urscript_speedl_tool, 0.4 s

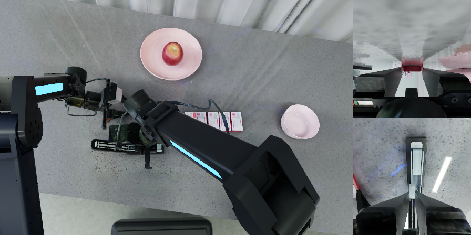R -64 652 146, -30 95 -1, 2 0 -100, 7. L -119 702 278, 88 48 1, -2 0 100, 36. Camera 715, 6 94 33, 100 -6 0

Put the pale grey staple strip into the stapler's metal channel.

speedl(in_tool([0.007, 0.015, 0.021, 0.00, 0.00, 0.00]), a=5) # right
rq_move(248) # right
speedl(in_tool([0.000, 0.000, 0.000, 0.00, 0.00, 0.00]), a=5) # left
rq_move(158) # left
